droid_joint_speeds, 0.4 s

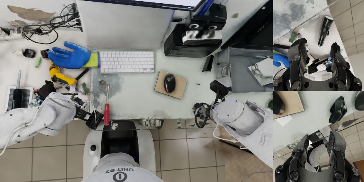R joints -93 57 76 -131 86 31 22, 278 -355 117, 7 -4 -100, -53 -85 -1, 45. L joints 10 -35 -6 -127 17 -50 -88, 292 190 76, 2 3 -100, -87 50 0, 52. Camera 303 1 757, 10 -12 -99, -2 -99 12

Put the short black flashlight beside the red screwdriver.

[0.02, -0.01, -0.09, 0.06, -0.02, -0.01, 0.04, 0.62, -0.21, -0.04, 0.33, -0.13, 0.19, -0.01, 0.05, 0.56]
